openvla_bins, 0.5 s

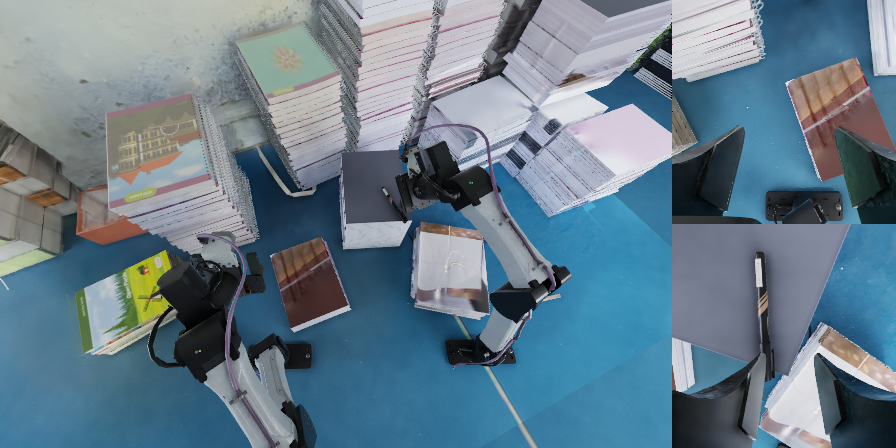R 215 -68 769, -21 -11 97, 92 -36 16, 46. L -231 108 645, 0 -49 87, 100 -3 -2, 87. Camera 921, -2 -45 -89

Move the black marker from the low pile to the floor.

114 125 133 133 126 126 133 128 128 128 128 128 128 255
